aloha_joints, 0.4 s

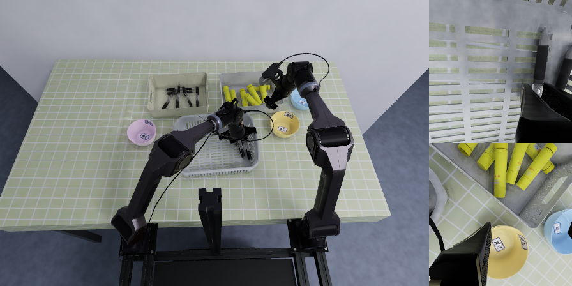R joints 6 121 -108 3 65 -39, 488 -222 135, 32 4 -95, 67 -72 19, 99. L joints -45 132 -111 -5 62 -50, 352 -71 16, 2 -16 -99, 12 -98 16, 17. Camera -138 14 894, 48 2 -87, 0 -100 -2
[-0.792, 2.299, -1.942, -0.090, 1.084, -0.876, 0.17, 0.097, 2.111, -1.879, 0.060, 1.133, -0.678, 0.99]

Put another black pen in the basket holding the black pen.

[-0.794, 2.302, -1.948, -0.082, 1.093, -0.881, 0.02, 0.097, 2.111, -1.879, 0.060, 1.133, -0.678, 1.00]
